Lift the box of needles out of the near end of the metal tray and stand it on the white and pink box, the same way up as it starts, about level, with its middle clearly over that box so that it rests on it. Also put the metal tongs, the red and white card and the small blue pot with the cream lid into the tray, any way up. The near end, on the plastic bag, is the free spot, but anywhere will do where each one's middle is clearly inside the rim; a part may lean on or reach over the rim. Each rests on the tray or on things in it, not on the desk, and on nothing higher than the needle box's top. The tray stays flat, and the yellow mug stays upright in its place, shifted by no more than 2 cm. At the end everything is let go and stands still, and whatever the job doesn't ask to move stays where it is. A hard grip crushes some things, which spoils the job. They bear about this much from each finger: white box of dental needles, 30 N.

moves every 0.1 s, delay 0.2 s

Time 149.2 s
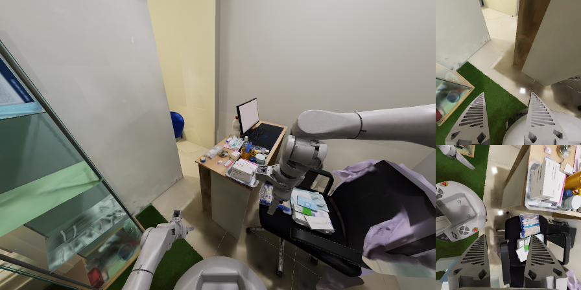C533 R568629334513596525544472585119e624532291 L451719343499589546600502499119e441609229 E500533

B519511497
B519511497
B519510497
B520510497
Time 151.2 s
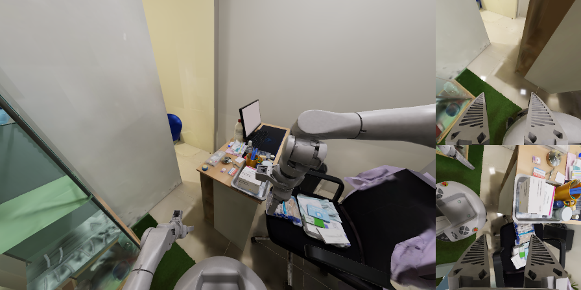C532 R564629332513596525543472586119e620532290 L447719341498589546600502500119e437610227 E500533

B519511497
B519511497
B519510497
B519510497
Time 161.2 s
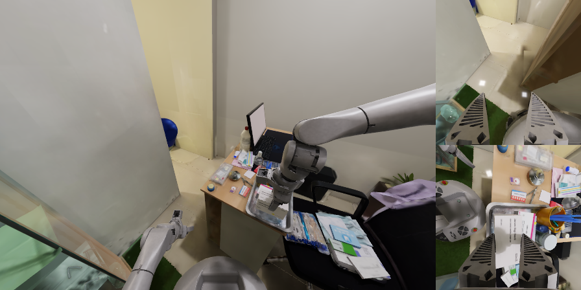C532 R564629334511596525542473586073e618512291 L445716342498589546600502500119e436606228 E500533

R507494514501501500500
R506496516501502500500
R508498515501503500500
R508498515501503499500
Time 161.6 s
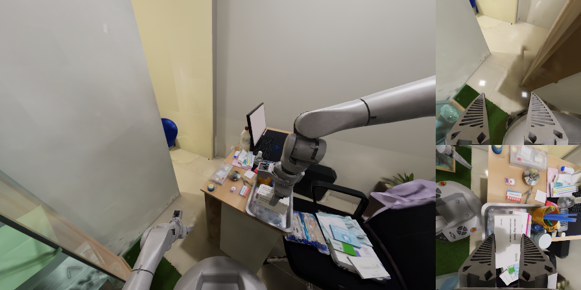C532 R566627338512596524544473586073e617509291 L445716342498589546600502500119e436606228 E500533

R508499513e494490503
R507499512500502499500e494488504
R505496516501502500500
R504497512
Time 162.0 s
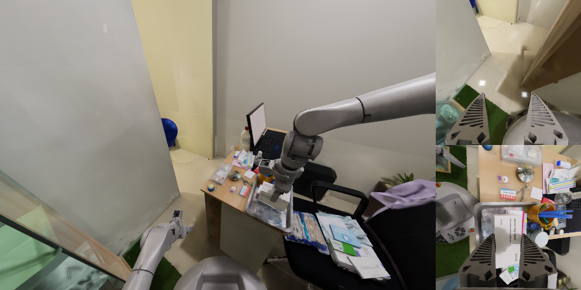C532 R569627343513596524547473584073e616508291 L445716342498589546600502500119e436606228 E500533

R504499509500501500500
R505499508e495492503
R505500509500501499500e494491503
R503497511
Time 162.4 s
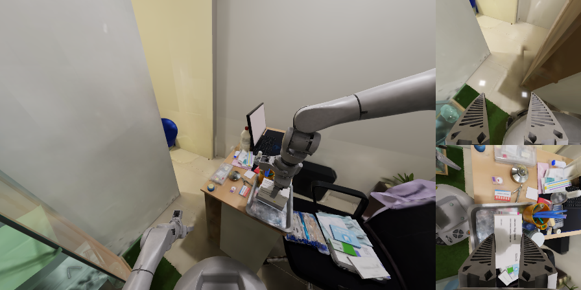C532 R571627347513596523549473583073e615507292 L445716342498589546600502500119e436606228 E500533

R502498509
R503499507501501500500
R503499506
R502499506e496493502
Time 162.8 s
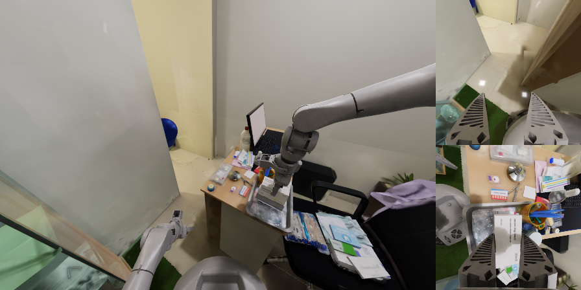C532 R572627350514596523550473582073e614505293 L445716342498589546600502500119e436606228 E500533

R502500505e495492503
R501497508
R501497507500501500500
R501498504
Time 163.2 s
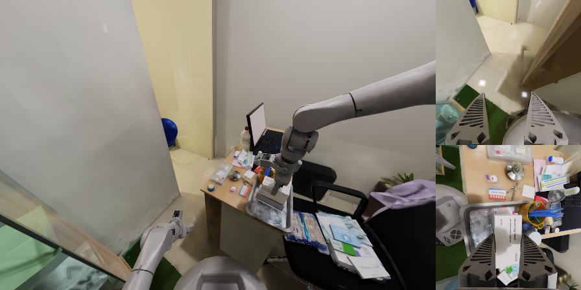C532 R573627351514596523551473582073e614504293 L445716342498589546600502500119e436606228 E500533

R500500502
R499501500
R499502501
R499502502
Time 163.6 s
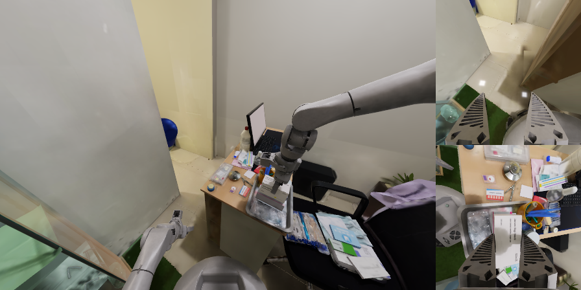C532 R574627353515596523552473581073e613503294 L445716342498589546600502500119e436606228 E500533

R499502502
R499501502
R500501502
R500501503
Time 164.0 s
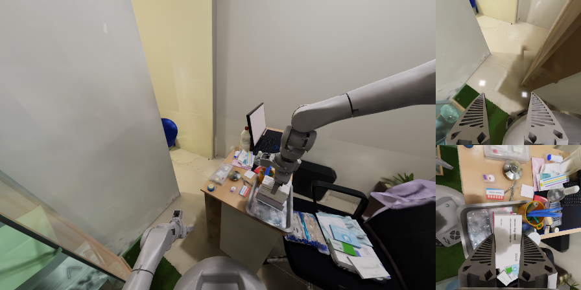C532 R574628353514596523552473581073e613504294 L445716342498589546600502500119e436606228 E500533

R500502502
R500502502
R500502502e497497502
R500502501
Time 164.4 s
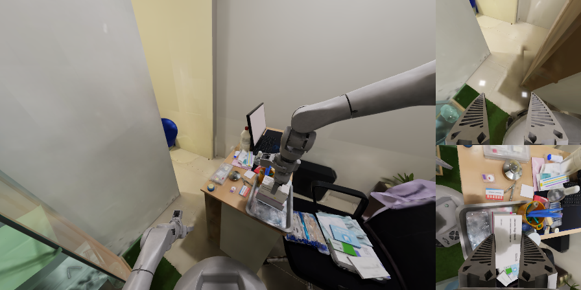C532 R574629353514596523552473581073e613504294 L445716342498589546600502500119e436606228 E500533

hold
hold
hold
hold
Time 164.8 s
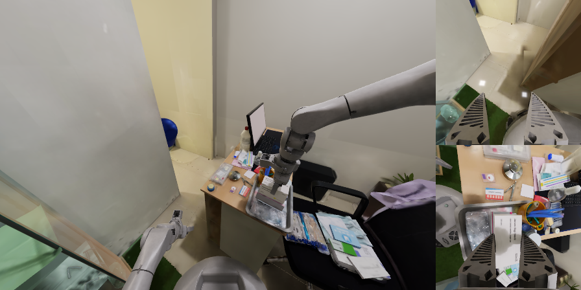C532 R574630354514596523552473581073e612504294 L445716342498589546600502500119e436606228 E500533

R500499501501499499521
R500499501501499499521
R499499501500500500514
hold
hold
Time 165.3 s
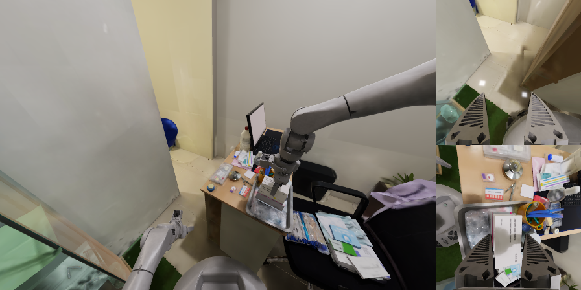C532 R574630354515596523551472581091e612504295 L445716342498589546600502500119e436606228 E500533

hold
hold
R491488502
R482476503
R485479507
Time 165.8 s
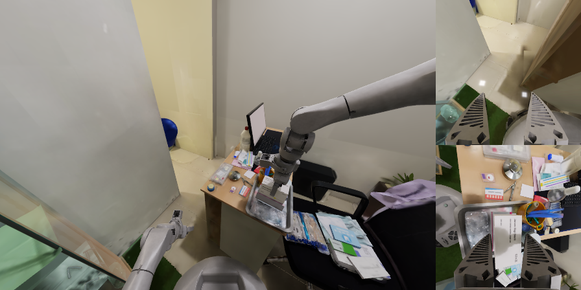C532 R573629354514596523552473581092e612503295 L445716342498589546600502500119e436606228 E500533

R490488508
R491493507
R490494507
R492495506
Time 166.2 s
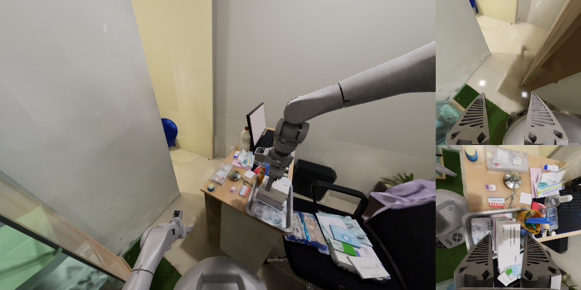C532 R567622356514596523552473581092e607499297 L445716342498589546600502500119e436606228 E500533

R491498506
R490501506
R489502506498500500500
R489502507
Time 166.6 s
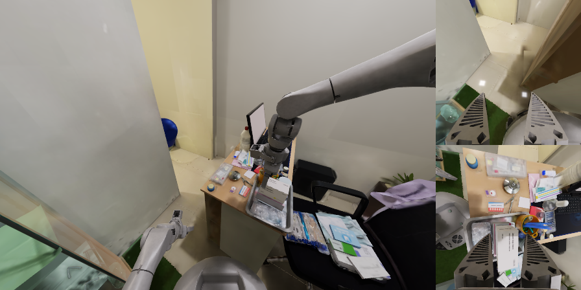C532 R563620359514596524552472581092e603498300 L445716342498589546600502500119e436606228 E500533

R489502507
R489502506
R493502502
R494506501497500500500e488499506
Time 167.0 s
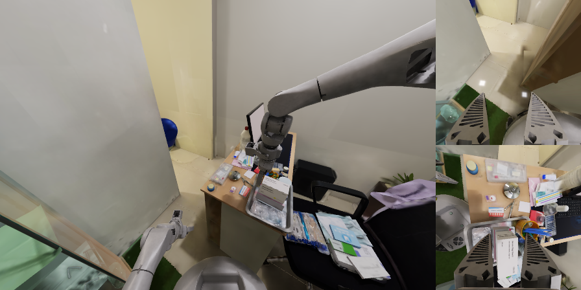C532 R558620362514596523552473581093e598498304 L445716342498589546600502500119e436606228 E500533

R492509502495500501500e486501509
R490510506496500501500
R490510505496500501500
R491510504496500501500
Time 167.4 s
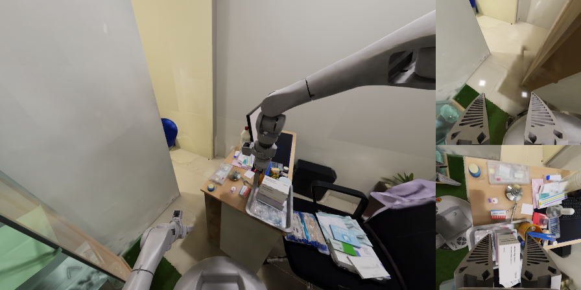C532 R554622363513597518552478582093e594498307 L445716342498589546600502500119e436606228 E500533

R494512502496501500500
R495514500496501500500
R494515500496500501500
R495516500496500501500
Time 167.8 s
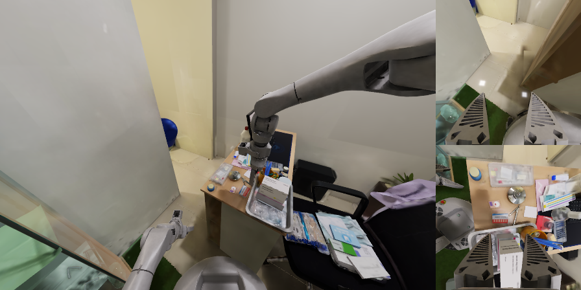C532 R550626365511598514554483583093e589502310 L445716342498589546600502500119e436606228 E500533

R494516500496500501500
R494515499496500501500e488508507
R494515499496500501500e488508506
R496510501
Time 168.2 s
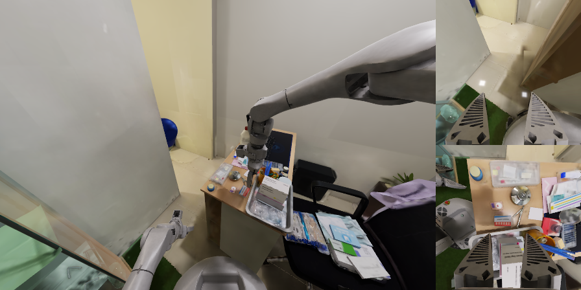C532 R548631365509599508554488583093e586506313 L445716342498589546600502500119e436606228 E500533

R498511501497500500500
R498514500497501501500
R498517499496501501500
R498517499496500501500
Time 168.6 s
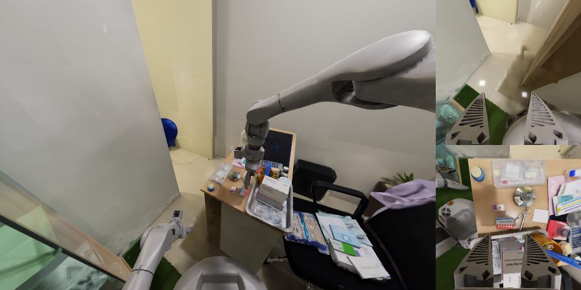C532 R545635366508600504554492584093e582509315 L445716342498589546600502500119e436606228 E500533

R498517500497500500500
R498515499497500500500
R499514499497500501500
R499513500
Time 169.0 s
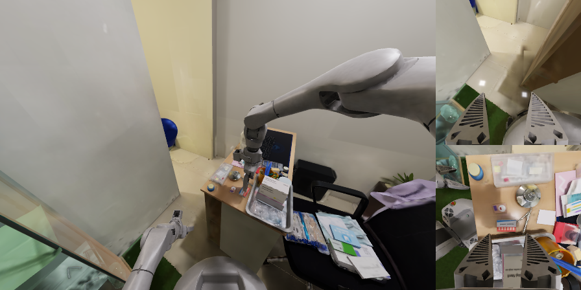C532 R544641366507600500555497583093e580514316 L445716342498589546600502500119e436606228 E500533

R499511499498501500500
R500510499
R502509499
R503509498
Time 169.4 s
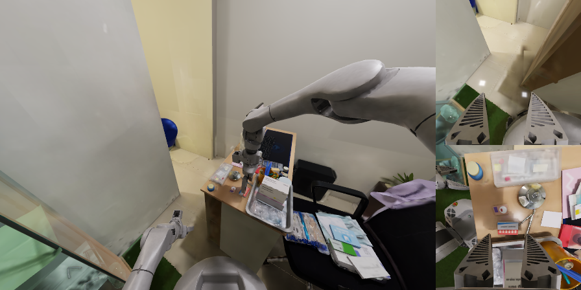C532 R543645366505600497556500583093e578517317 L445716342498589546600502500119e436606228 E500533

R503508499
R503508501
R503507501
R502507500
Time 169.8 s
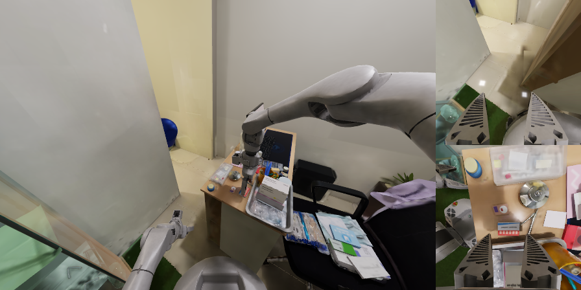C532 R543648365505600496556500583093e577519318 L445716342498589546600502500119e436606228 E500533

R502506501
R502506501
R502505500
R503505500
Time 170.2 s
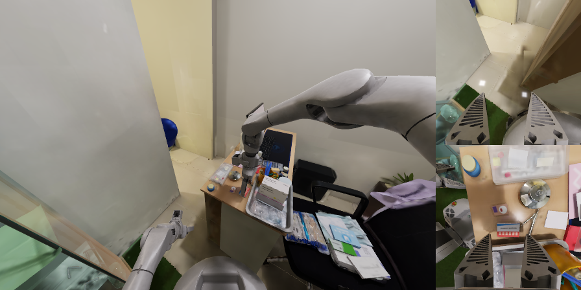C532 R543649366505600496556500583093e577521318 L445716342498589546600502500119e436606228 E500533

R503505501
R502505501
R502504500
R502504500
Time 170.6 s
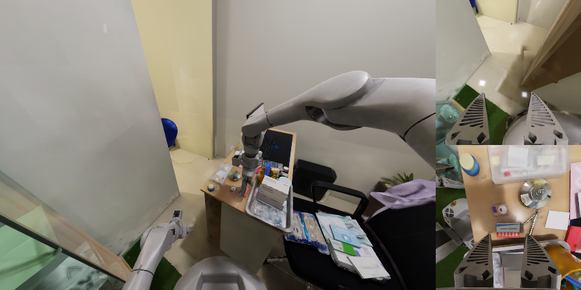C532 R543651366505600496556500583093e577521318 L445716342498589546600502500119e436606228 E500533

R502505500
R503505500
R503505501
R502505501
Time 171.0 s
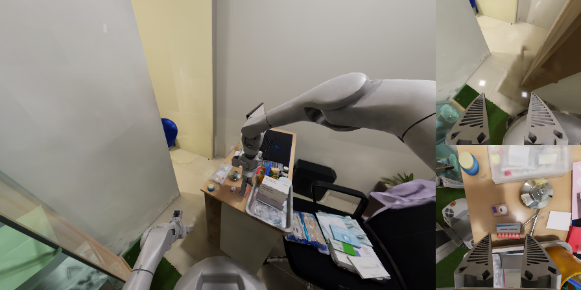C532 R543652365505600496556500583093e576522318 L445716342498589546600502500119e436606228 E500533

R502504500
R502503500
R502502500
R502502500
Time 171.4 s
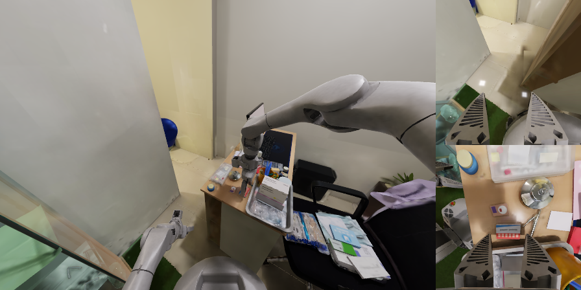C532 R543653366506600496556500583093e576523318 L445716342498589546600502500119e436606228 E500533

R502502501
R502502500
R502501500
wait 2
R500503500
R500504500
R500504500
R500503501
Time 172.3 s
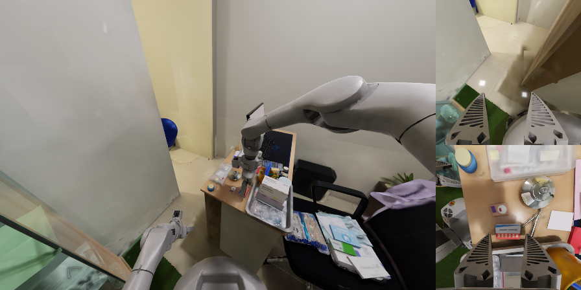C532 R543654365506600496556500583093e576523318 L445716342498589546600502500119e436606228 E500533

R500503501
R500503501
R500503500
R500503500500501500500
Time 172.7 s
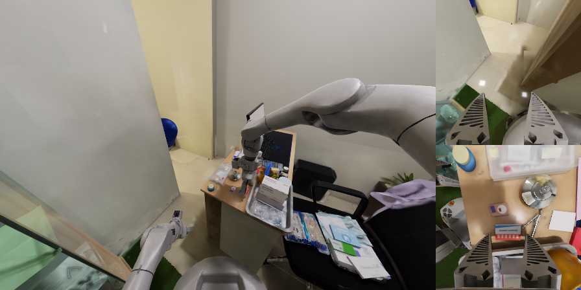C532 R543655365506600496556500583093e576525318 L445716342498589546600502500119e436606228 E500533

R500502501
R499502500
R499502499
R499503499
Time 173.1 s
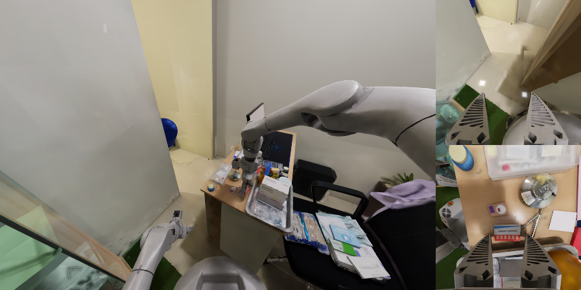C532 R543656366506600496556500583093e576525318 L445716342498589546600502500119e436606228 E500533

R498503500
R498503500
R499502500500501501500
hold
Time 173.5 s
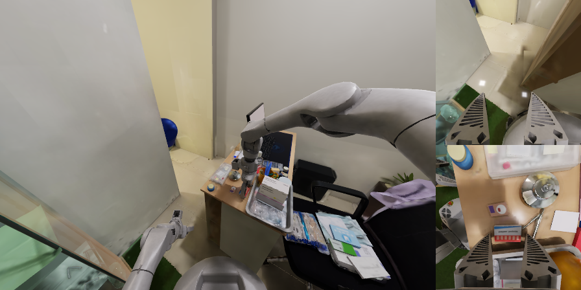C532 R543657365506600496556500583093e576526318 L445716342498589546600502500119e436606228 E500533

hold
hold
hold
hold
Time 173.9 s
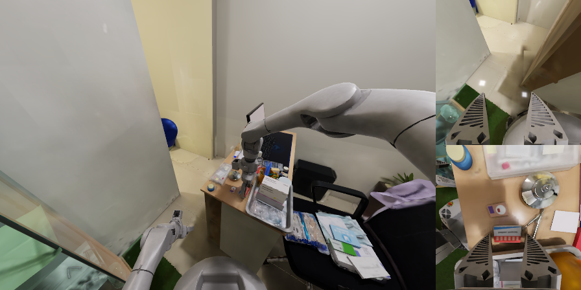C532 R543658366505600496557500582093e576527318 L445716342498589546600502500119e436606228 E500533

hold
R499500500500500500495
R499500500500500500495
R500500500500500500492
R500500500500500500492
